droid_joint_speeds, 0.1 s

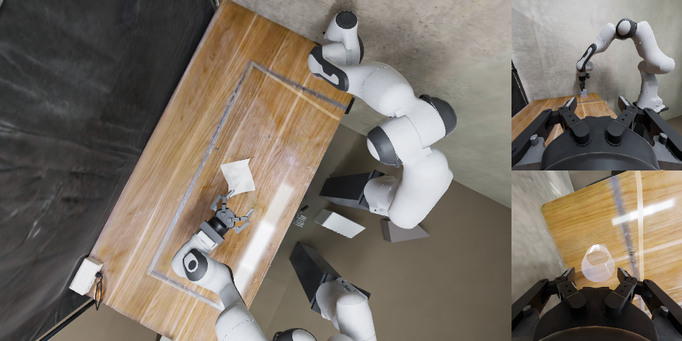R joints -14 30 -27 -112 19 138 102, 480 -643 101, 1 -1 -100, 33 95 0, 85. L joints 36 36 -38 -108 -60 90 90, 527 28 283, -31 -95 0, -95 31 -1, 85. Camera 502 -31 1392, 3 -5 -100, -90 -43 0

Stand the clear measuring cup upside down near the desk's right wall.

[0.06, -0.19, -0.01, -0.03, -0.13, -0.12, 0.13, 0.00, 0.00, 0.00, 0.00, 0.00, 0.00, 0.00, 0.00, 0.00]
